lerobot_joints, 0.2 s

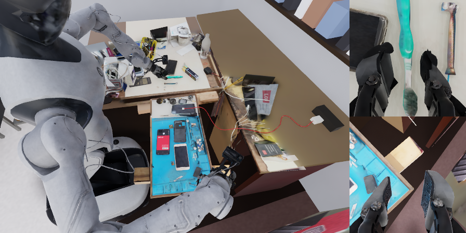R joints -54 -22 59 -88 -22 -25 46, 510 -375 188, 55 39 -74, 58 -82 0, 40. L joints 20 -26 29 -78 -3 2 13, 461 424 22, 71 -16 -69, -21 -98 1, 31. Camera 244 -528 927, 16 54 -83, 96 -28 0
{"right_j1.pos": -54.3, "right_j2.pos": -22.2, "right_j3.pos": 58.7, "right_j4.pos": -87.9, "right_j5.pos": -22.2, "right_j6.pos": -25.0, "right_j7.pos": 45.9, "right_grip.pos": 33, "left_j1.pos": 19.7, "left_j2.pos": -26.2, "left_j3.pos": 29.2, "left_j4.pos": -77.9, "left_j5.pos": -2.6, "left_j6.pos": 2.3, "left_j7.pos": 13.0, "left_grip.pos": 26}

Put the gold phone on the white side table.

{"right_j1.pos": -54.3, "right_j2.pos": -22.2, "right_j3.pos": 58.7, "right_j4.pos": -87.9, "right_j5.pos": -22.2, "right_j6.pos": -25.0, "right_j7.pos": 45.9, "right_grip.pos": 33, "left_j1.pos": 18.6, "left_j2.pos": -24.9, "left_j3.pos": 29.1, "left_j4.pos": -79.6, "left_j5.pos": -2.1, "left_j6.pos": 2.7, "left_j7.pos": 12.0, "left_grip.pos": 26}
